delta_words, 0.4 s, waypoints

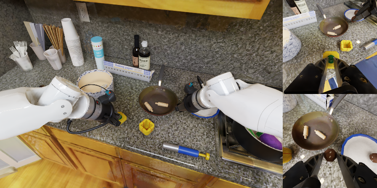R 191 595 486, -20 85 48, 93 0 38, 32. L -100 548 398, 40 82 41, 71 0 -70, 12. Camera 668, 0 72 69, 100 0 0

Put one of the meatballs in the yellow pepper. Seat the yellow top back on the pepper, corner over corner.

R left 56 up 7 near 34 tipaway 1 ccw 8 close 32 L right 1 up 2 near 1 tipaway 0 close 12
